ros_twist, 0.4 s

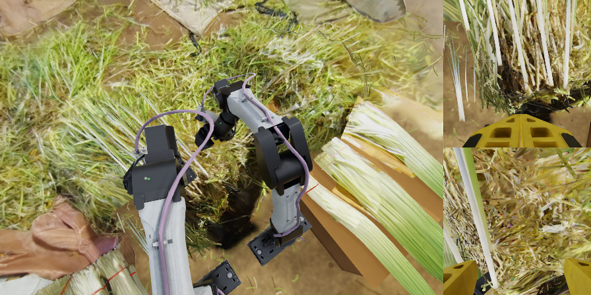R 371 -111 268, -1 62 -79, 6 -79 -62, 67. L 294 40 407, 26 0 -97, 9 -100 2, 0. Camera 112 10 998, 29 -20 -94, -57 -82 0

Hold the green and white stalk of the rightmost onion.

right_twist: {linear: {x: -0.002, y: 0.003, z: -0.008}, angular: {x: 0.02, y: 0.01, z: 0.01}}
right_gripper: {position: 0.066}
left_twist: {linear: {x: 0.000, y: -0.004, z: -0.005}, angular: {x: 0.00, y: 0.01, z: 0.01}}
left_gripper: {position: 0.000}
